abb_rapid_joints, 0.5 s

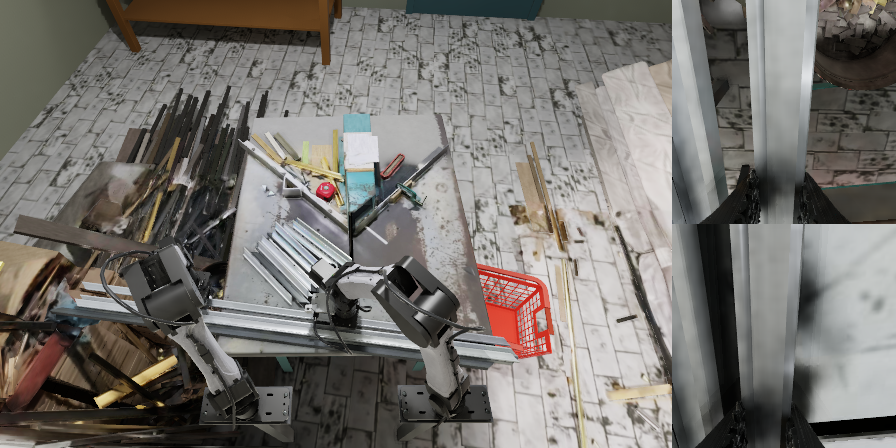R joints 46 113 60 -37 0 -36, 219 -7 14, -1 -2 -100, 99 -15 -1, 20. L joints 31 115 62 -37 0 -51, 280 399 13, 0 0 -100, 99 -15 0, 20. Camera -145 0 1046, 55 2 -83, 0 -100 -2
T_ROB_R: MoveAbsJ [45.9,112.9,59.7,-37.5,-0.3,-36.5], vmax, fine, tool0;
T_ROB_R: g_MoveTo 19.6;
T_ROB_L: MoveAbsJ [31.2,115.0,62.3,-37.4,-0.1,-51.0], vmax, fine, tool0;
T_ROB_L: g_MoveTo 19.5;

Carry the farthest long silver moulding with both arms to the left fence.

T_ROB_R: MoveAbsJ [45.2,108.4,62.7,-45.4,0.2,-36.9], vmax, fine, tool0;
T_ROB_R: g_MoveTo 0.0;
T_ROB_L: MoveAbsJ [30.1,111.3,65.6,-44.6,0.6,-51.8], vmax, fine, tool0;
T_ROB_L: g_MoveTo 0.0;
